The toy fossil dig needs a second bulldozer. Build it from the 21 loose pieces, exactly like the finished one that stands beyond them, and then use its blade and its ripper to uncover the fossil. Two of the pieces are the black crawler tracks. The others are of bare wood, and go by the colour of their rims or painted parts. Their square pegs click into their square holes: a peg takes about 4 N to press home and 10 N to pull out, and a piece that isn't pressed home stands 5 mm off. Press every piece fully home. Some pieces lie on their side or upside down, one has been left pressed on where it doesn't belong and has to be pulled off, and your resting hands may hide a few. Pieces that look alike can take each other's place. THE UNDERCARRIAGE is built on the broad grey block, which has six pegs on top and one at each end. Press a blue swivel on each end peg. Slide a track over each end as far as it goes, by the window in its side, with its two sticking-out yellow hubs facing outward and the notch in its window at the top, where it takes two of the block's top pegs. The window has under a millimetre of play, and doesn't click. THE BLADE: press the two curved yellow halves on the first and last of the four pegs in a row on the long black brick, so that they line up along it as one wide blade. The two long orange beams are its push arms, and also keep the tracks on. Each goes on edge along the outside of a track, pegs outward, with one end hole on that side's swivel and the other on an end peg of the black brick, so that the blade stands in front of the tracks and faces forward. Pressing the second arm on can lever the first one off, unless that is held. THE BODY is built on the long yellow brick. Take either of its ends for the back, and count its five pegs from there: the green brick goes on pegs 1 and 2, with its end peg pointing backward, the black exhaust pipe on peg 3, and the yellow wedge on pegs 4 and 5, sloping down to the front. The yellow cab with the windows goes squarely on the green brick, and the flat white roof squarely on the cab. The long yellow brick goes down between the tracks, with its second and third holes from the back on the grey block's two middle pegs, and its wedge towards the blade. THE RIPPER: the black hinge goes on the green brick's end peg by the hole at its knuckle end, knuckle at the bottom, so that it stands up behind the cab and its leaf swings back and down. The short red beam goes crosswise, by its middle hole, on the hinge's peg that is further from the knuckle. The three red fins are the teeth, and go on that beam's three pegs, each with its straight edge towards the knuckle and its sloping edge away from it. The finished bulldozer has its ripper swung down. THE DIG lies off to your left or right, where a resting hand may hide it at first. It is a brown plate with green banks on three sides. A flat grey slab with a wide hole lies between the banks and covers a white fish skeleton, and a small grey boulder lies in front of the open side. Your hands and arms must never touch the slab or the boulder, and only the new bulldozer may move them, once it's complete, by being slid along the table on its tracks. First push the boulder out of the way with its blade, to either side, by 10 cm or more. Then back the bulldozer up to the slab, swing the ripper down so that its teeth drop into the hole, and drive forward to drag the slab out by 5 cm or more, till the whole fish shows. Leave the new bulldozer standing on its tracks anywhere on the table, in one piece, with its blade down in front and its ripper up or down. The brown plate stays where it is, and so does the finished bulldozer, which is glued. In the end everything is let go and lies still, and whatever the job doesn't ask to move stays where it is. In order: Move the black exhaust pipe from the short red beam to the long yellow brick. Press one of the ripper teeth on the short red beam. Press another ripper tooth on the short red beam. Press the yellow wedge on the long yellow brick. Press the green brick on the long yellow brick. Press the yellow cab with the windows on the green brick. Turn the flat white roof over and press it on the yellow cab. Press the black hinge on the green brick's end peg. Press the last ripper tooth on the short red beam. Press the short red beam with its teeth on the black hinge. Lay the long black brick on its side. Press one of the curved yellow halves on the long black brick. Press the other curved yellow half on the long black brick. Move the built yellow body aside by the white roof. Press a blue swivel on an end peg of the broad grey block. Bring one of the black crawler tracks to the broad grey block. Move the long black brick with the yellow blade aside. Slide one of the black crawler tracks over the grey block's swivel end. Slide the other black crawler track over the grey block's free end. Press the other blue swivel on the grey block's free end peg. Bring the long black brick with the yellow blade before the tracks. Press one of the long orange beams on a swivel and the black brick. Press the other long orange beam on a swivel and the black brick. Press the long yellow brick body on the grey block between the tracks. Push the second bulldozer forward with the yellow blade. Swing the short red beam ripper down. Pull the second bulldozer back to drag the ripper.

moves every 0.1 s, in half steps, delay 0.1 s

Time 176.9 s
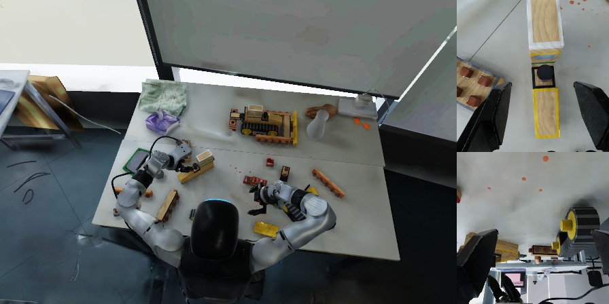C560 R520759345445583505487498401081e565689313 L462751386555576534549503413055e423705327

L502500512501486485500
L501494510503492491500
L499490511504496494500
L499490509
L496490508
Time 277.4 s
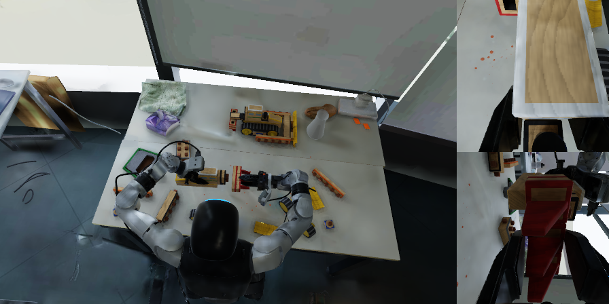C560 R509740361400503509497400502031e559722323 L482742363577564494494498400032e422705326

R497482503504500507490
R497480505504500507490
R497482503504500505490
R497486505
R499484504505500503490
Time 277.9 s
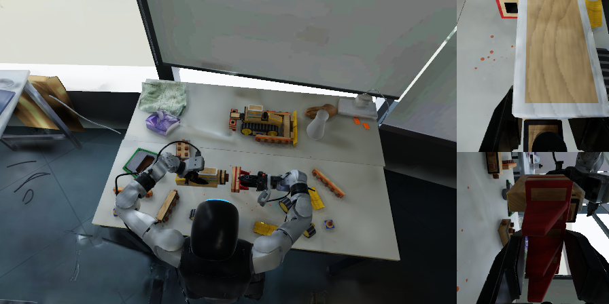C560 R509740361400502508499400502031e559722323 L482742363577564494494498400032e422705326

R499482504506500504490
R499482503506500504490
R499484503506500504490
R499482503506500504490
R499482504
R499484504
R499484504
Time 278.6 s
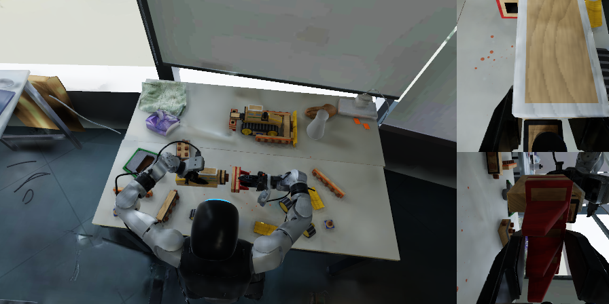C560 R509740361400501508499400502031e559722323 L482742363577564494494498400032e422705326

R499484504
R497484505
R495466504505500509490
R493450504507498515490
R491442505507498515490
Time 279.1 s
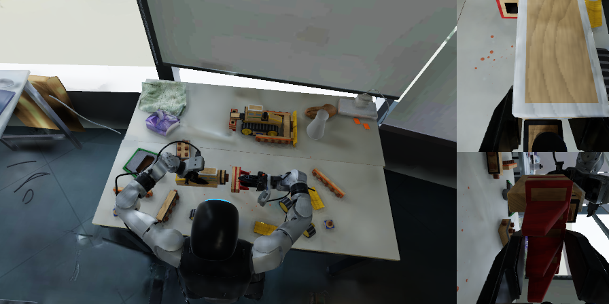C560 R509739361400501508500400502031e559721324 L482742363577564494494498400032e422705326

R491446505506498511490
R495460504504500507490
R497468503504500507490
R499474503506500506490
R498478501506500506490
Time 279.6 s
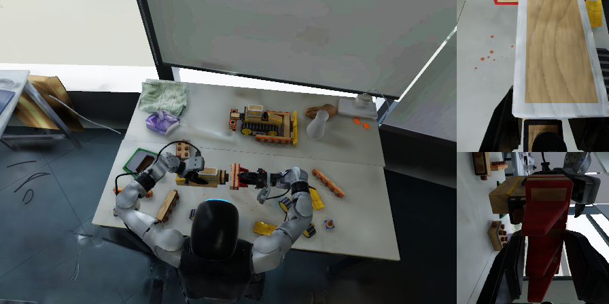C560 R508735361400498507503400502031e559721323 L482742363577564494494498400032e422705326

R497482497507510515490
R498488494506520525490e533520458
R492480496508524531490e531522454
R485474500509520529490
R484474503506512519490
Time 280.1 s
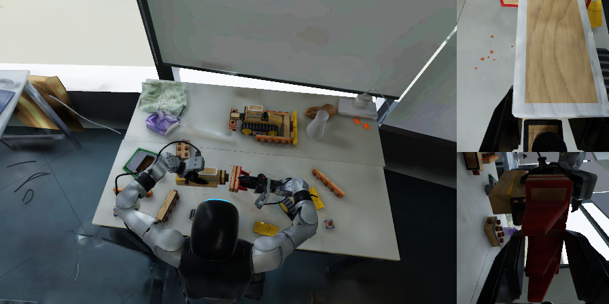C560 R507737359402488517512401501031e563724318 L482742363577564494494498400032e422705326

R490472507506506511490
R494470506507504508490 L501498497
R492474502504502507490 L503498497
R493470504504502507490 L503498497
R497468511504502505490 L503498497
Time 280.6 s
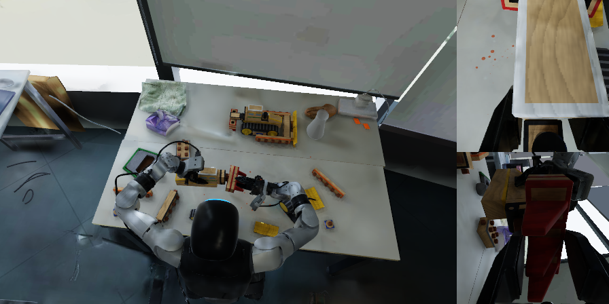C560 R505736359403484520516401500031e564726316 L481742363577564495494499400032e422705326

R498464513504502507490 L503496497
R500462513504502507490 L505496496
R499464509503496495490 L507496496
R496464508503492482490 L508494493
R496466508503480484490 L508494493
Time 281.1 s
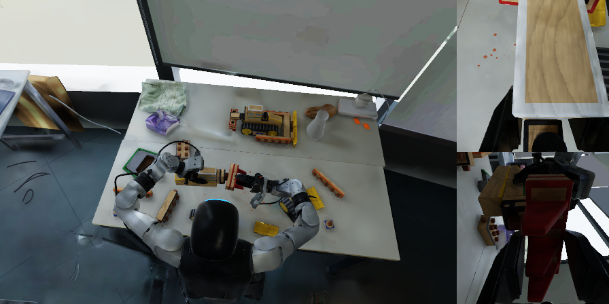C560 R505734361402490519510400500031e564724317 L481742364576564496496499400032e422705326

R494470506501472491490 L510496491
R494480502501480502490 L510498493
R494484494501492508490 L513498489497506499490
R493480492503498510490 L514498491499506498490
R491478497504498507490 L512496492
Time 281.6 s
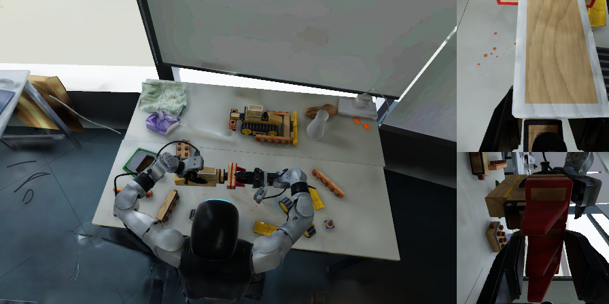C560 R505734361400498508502400502031e560720323 L481742364576565496497498400032e422704325

R491476499504498507490 L513496494501506497490
R491476499505496509490 L513496494501506497490
R491476499505496509490 L513496494501506497490
R491478499504496507490 L511494496
R491476499504498507490 L511496496
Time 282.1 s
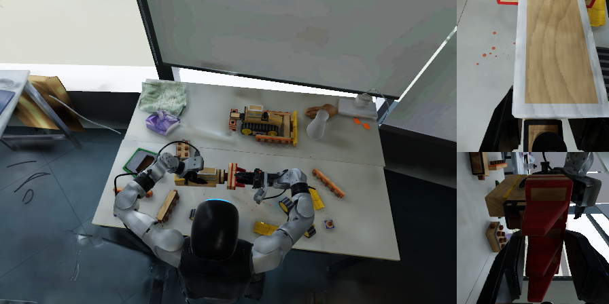C560 R505734361400498508502400501031e560720323 L481742364576565496496498400032e422704325

R491476499504498507490 L511496496
R491476499504498507490 L511494496
R491476499505498509490 L511494496
R491476499505498509490 L511494494
R491476499505496509490 L511494496
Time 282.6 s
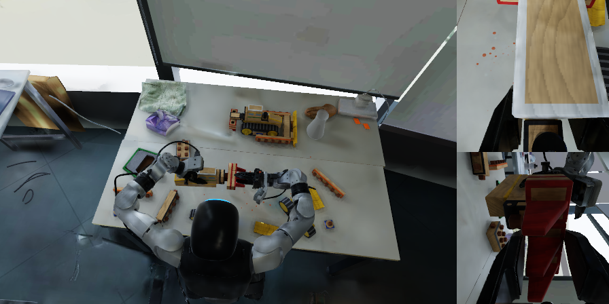C560 R505734361400498509502400501031e560720323 L481742364576565496496498400032e422704325

R491476499504496507490 L513494496
R491476499504496507490 L511496496
R491476499504498507490 L511496496
R491476499504498507490 L511494496
R500478500504498507490 L510496497
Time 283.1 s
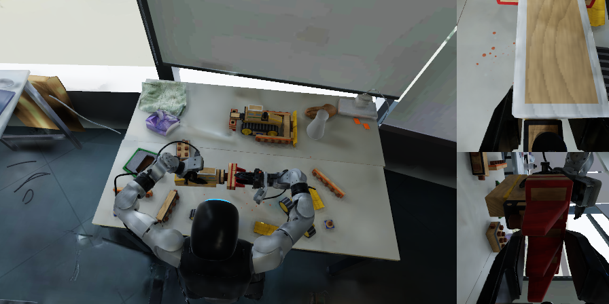C560 R505734361400498509502400501031e560720323 L481742364576565496496498400032e422704325

R509480501504496507490 L508498498
R513482502504498507490 L508498499
R516486505504500505490 L504500499
R517486507506500504490 L501502502
R514486506 L497502503
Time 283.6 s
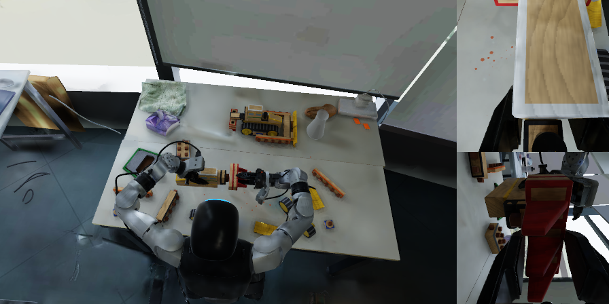C560 R507734361400496507504400502031e560720323 L482741363577564494494499400032e422705326

R502486506 L499502503
R493484504
R493482504504502505490e503484501
R495478504504502507490e504482501
R496482501504500505490
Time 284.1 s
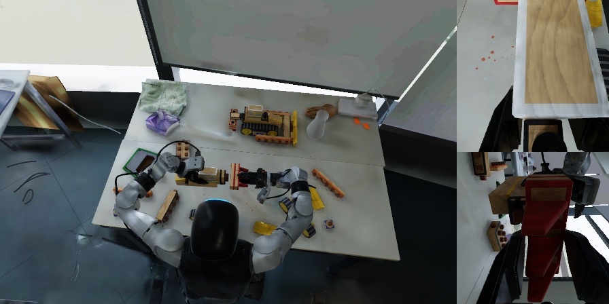C560 R508734361400498507502400501031e559719324 L482741363577564494494499400032e422705326

R497482503504500507490
R499480504504500507490
R499480504506500504490
R499484504
R499484504
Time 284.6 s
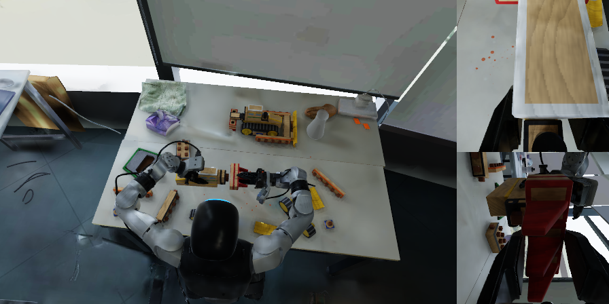C560 R507734361400496506504400501031e559718324 L482741363577564494493499400032e422705326

R499484504
R499484503
R499484504504502505490
R499482504504502505490
R499480504504502505490
R499482504504502505490
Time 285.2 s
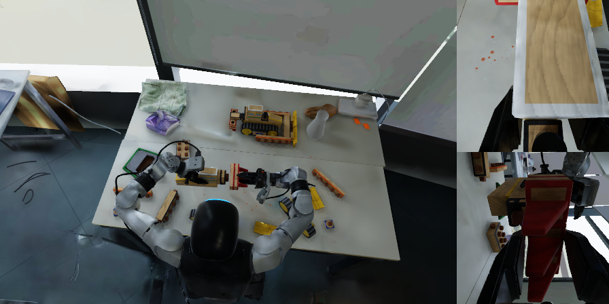C560 R507734361400497506503400501031e560717324 L482741363577564494493499400032e422705326

R501474497506510498490
R501468491505520490490
R496458493505522490490
R480456498504520492490
R477470501502512499490
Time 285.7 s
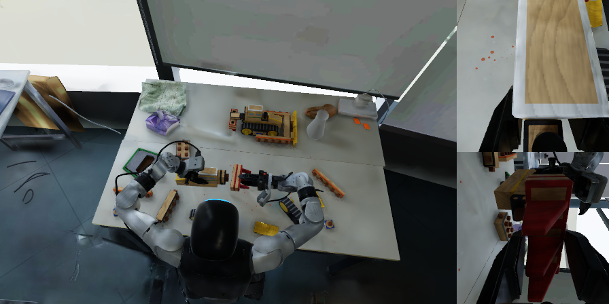C560 R508733359402508516492400501031e566715317 L482741363577564494493499400032e422705326

R484476503501508504490
R484478503502502506490 L502500499
R486476502504502505490 L503498497
R491480505504502505490 L503498497
R494486508504502507490 L503498497
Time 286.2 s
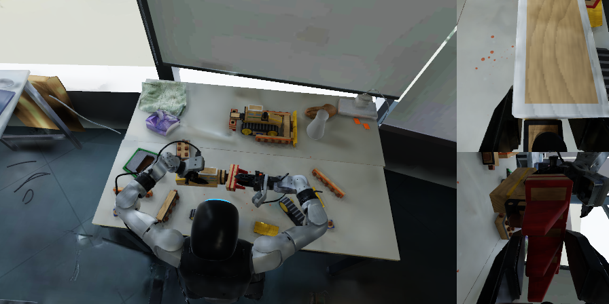C560 R505732359403511520490401502031e568714315 L482741363577564494493499400032e422705326

R495490510502502508490 L503496497
R495494512504502507490 L503496497
R495492510504496518490 L507494496
R497492509505492530490 L508492493
R496488508505480530490 L510490493
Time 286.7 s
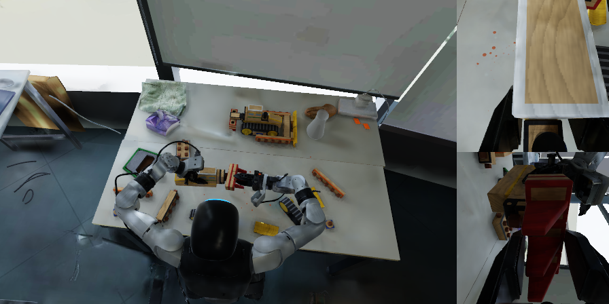C560 R505733360402507520493400501031e567715316 L481742364576565496496498400032e422705326

R496484506505470523490 L514488491501506496490
R496478501504478511490 L515490493501506496490
R497472497501492504490 L517490493501506496490
R496468495 L518488492503508495490
R493470498504500507490 L515488493503506495490
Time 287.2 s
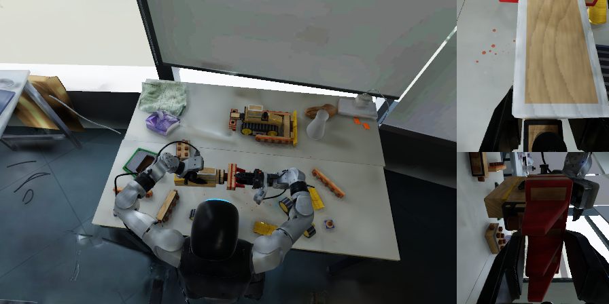C560 R505734361400497507503400501031e560719324 L480742364575566496497498400032e422705326

R490474501505500509490 L513490494503504495490
R490474501505498509490 L513490494501504496490
R490472501505498509490 L513492496501504496490
R492474501505498509490 L513492496501504496490
R492474501505498509490 L513492496501506496490
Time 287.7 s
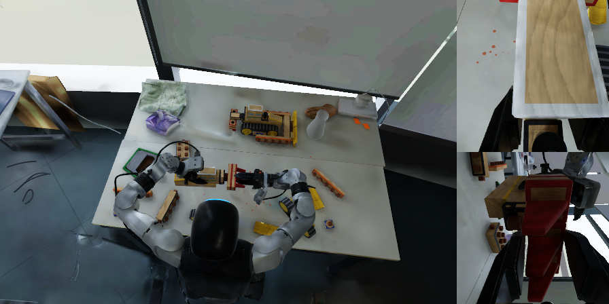C560 R505734360400498508502400501031e560719323 L481742364575566496497498400032e422704325

R492474501505498509490 L513492496501506496490
R492474501505498509490 L511490496501504496490
R492474501505498509490 L513490494503504495490
R492474501505498509490 L513492494503504495490
R491474499505498509490 L513492494501506496490
R494478500504498507490 L515492493501506496490
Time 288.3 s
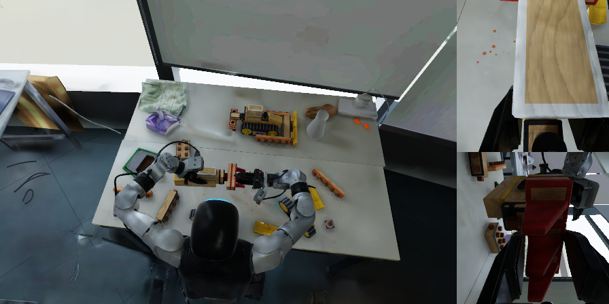C560 R505733360400497508503400500031e560719323 L480742364575566496497498400032e422704325

R494480500504498507490 L513492496501506496490
R494482500502498508490 L513492496501504496490
R494482500502498508490 L513492496501504496490
R494484500502498506490 L513492494501506496490
R494484500502498506490 L515492493501506496490
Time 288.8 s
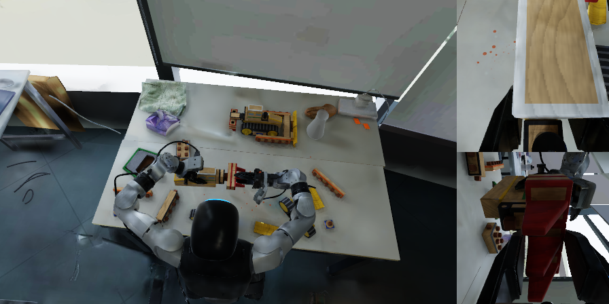C560 R505733360400496508504400500031e560719323 L480742364575566496497498400032e422704325

R494484500502498506490 L515492493501506496490
R494484500502498506490 L513492496501504496490
R494484500502498506490 L513492496501504496490
R494484500504498505490 L515492495501504496490
R494484500504498505490 L515492493501506496490
R494484500502498506490 L515492493501506496490
R494486500502498506490 L515492493501506496490
R494486500502498506490 L515492495501504496490
R509488503504498505490 L510496497501504496490
R523490505504498505490 L506498500501506496490
R523496507 L506498500501506496490
R518512511500500500490 L504500499
R511522509
R509528510
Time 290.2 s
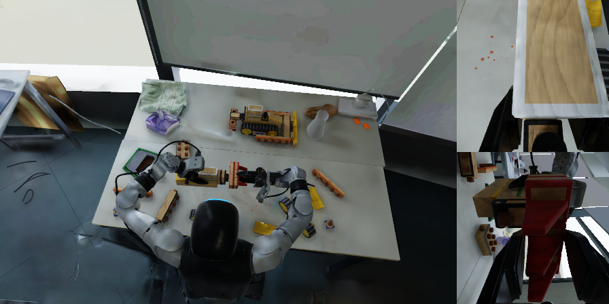C560 R506731361401491505509400499031e558718325 L482741363577564494493498400032e422705326

R511526509498502494490
R507524510
R507524508498500494490
R509522508
R509522508
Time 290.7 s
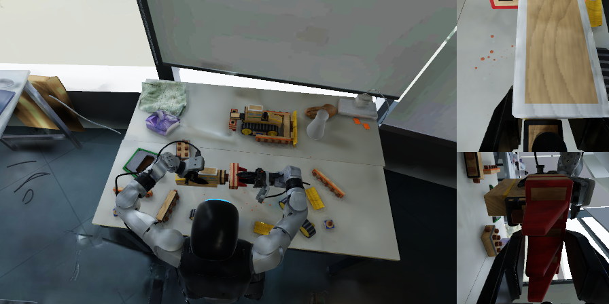C560 R506735362400491503509400501031e555719327 L482742363577564494493499400032e422705326

R510516505
R508510504
R509504503e497490503
R509504503e497490503
R508504504
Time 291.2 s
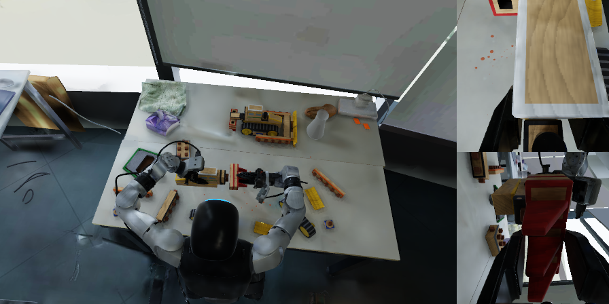C560 R507737362400492503508400501031e553719328 L482742363577564494493498400032e422705326

R508504504
R508502504
R505502503
R505502503
R506502504
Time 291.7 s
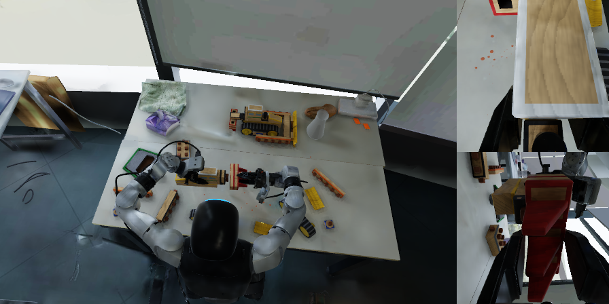C560 R507737362400492503508400501031e553719329 L482742363577564494493498400032e422705326

R508502504
R508502504
R507504502
R507504502
R508504504
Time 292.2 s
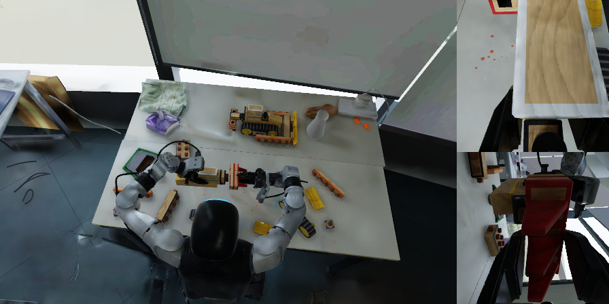C560 R507737362400492503509400501031e553719329 L482742363577564494493498400032e422705326

R508504504
R506504504
R507506502
R507504502
R507504502
